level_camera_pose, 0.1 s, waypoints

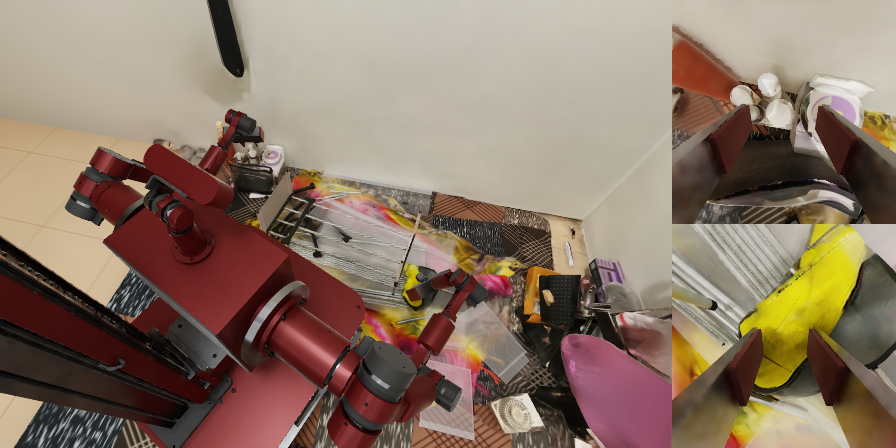R 305 1230 547, -22 94 28, 87 5 49, 36. L -397 1098 1211, 1 89 47, 100 0 -1, 56. Camera 1295, 0 82 57, 100 0 0
R576807387478594528587505549036 L401774553501589547600500499056

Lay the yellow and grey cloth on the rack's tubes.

R576808388475595520583510554035 L401774553501588547600500499056
